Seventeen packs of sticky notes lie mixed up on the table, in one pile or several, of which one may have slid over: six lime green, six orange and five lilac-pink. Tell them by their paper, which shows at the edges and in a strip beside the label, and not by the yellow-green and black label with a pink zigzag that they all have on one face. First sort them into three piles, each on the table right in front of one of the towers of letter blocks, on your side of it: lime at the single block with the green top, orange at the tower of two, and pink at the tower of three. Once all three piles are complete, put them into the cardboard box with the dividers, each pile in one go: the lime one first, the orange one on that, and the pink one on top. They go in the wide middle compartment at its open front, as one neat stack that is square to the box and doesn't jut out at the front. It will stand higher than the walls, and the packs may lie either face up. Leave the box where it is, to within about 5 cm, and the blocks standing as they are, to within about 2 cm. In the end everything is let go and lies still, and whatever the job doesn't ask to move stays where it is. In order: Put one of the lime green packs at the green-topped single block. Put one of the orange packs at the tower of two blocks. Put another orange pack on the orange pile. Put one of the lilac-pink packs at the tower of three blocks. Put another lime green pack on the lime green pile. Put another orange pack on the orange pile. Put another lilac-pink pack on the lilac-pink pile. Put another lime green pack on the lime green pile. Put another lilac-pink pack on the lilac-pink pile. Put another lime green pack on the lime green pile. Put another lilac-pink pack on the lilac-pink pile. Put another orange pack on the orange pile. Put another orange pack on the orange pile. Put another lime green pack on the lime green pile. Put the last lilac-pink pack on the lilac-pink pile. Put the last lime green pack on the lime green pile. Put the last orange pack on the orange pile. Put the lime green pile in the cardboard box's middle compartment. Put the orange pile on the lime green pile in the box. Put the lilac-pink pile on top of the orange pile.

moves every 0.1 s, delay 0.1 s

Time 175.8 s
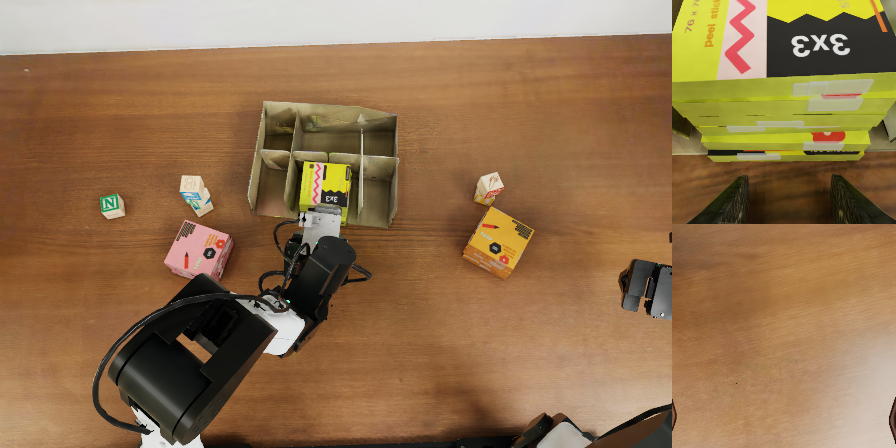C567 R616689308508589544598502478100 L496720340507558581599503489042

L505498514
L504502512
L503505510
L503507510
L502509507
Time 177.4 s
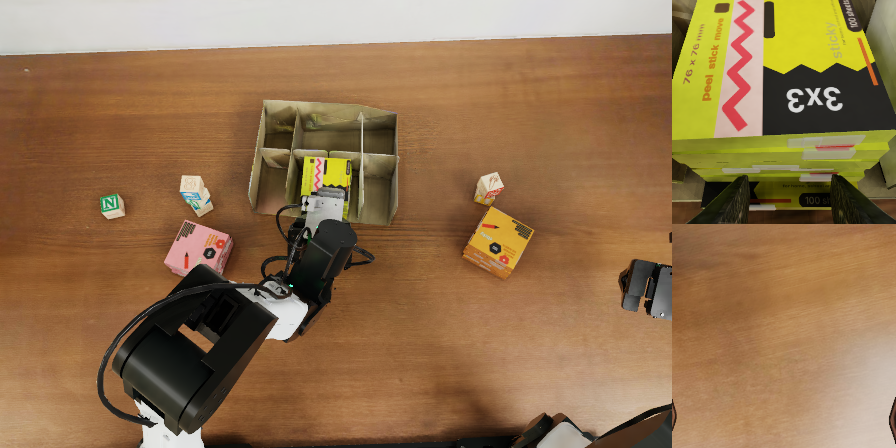C567 R616689308508589544598502478100 L498717346508556583599502489042

R492499506499500500460 L500499498499501500500
R483498513499501500460 L502491498500501499500
R468496525499501500460 L501489495
R458495534498503499478 L499488492
R451490542500503498490 L504477495498500496500
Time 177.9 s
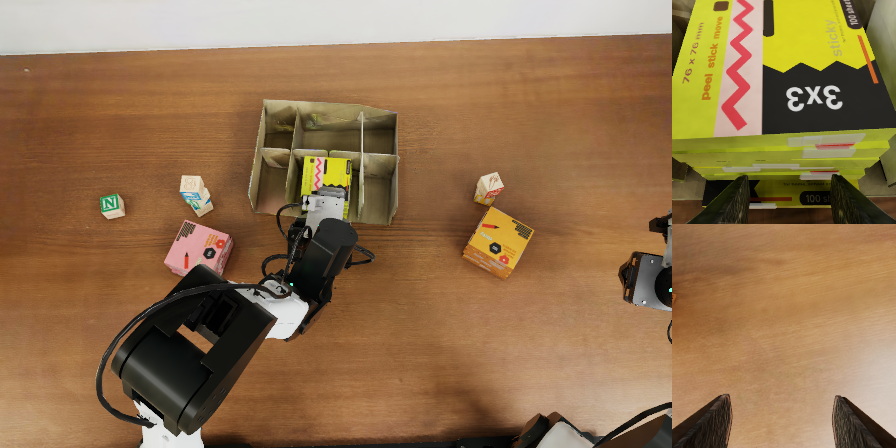C567 R608689313504590543598504482044 L498717346508557582599503489042

R450486547501505497500 L509466498495500492500
R450483552502505497500 L510477498483500494500
R449486553501506497500 L509488500475499496500
R448489553501505498500 L504498499473498498500
R447488554501505498500 L502505497475497498500
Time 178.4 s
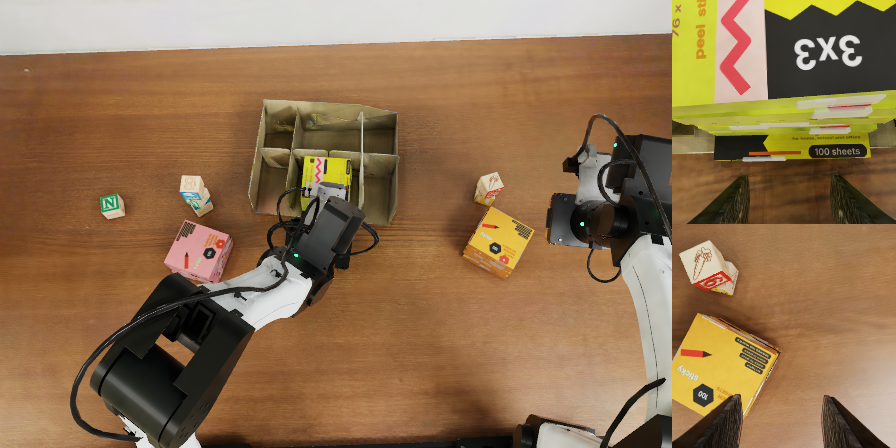C567 R579685336501591542599504489039 L496718341502583556599506488042

R445490553501504498500 L504507498485498497500
R443492551501503498500 L506503500495499496500
R442498548501502498500 L507496502500499496500
R441501548501502498500 L505496501
R439504548501502498500 L504496502
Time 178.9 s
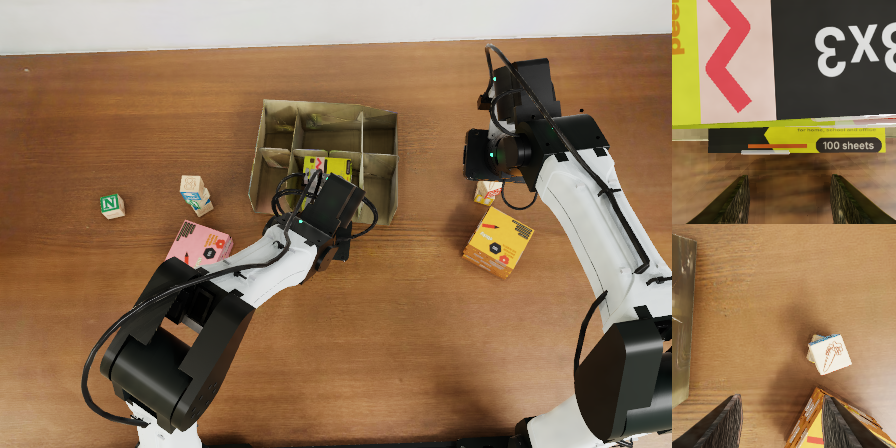C567 R555683356499591542600504493039 L496721340502590545599504488042

R437505549502501498500 L504496502
R436503550503501499500 L503496502
R435502551504501499500 L502496502
R442513545503501499500 L502497501
R448526537502501498500 L501497501
